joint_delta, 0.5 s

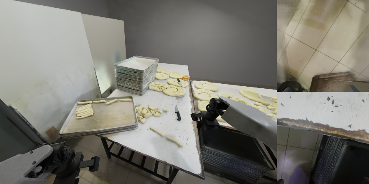R joints -41 -63 46 101 25 -35 87, 572 -377 251, 13 -5 -99, 99 -9 13, 65. L joints -25 70 12 -143 -36 54 100, 300 323 280, 6 6 -100, -98 -17 -7, 50. Torso joints -68. Base. Head 0 33. Camera 150 62 792, 84 0 -54, 0 -100 0

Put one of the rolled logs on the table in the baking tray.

R500500500500500500500501 L500500500500500500500501 B525504492
